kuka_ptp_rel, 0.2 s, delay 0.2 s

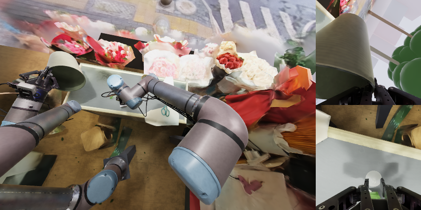R joints 123 -59 94 -125 -89 39, 466 155 35, 0 0 -100, 9 100 0, 28. L joints 111 -56 113 -239 -133 61, 621 487 297, 92 -38 2, 17 45 88, 6. Camera 205 46 773, 24 -16 -96, -22 -97 11

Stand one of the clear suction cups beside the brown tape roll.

R: PTP_REL {A1 0.01, A2 -0.08, A3 0.04, A4 0.00, A5 -0.02, A6 0.01}
R: GRIP(0.0)
L: GRIP(0.0)
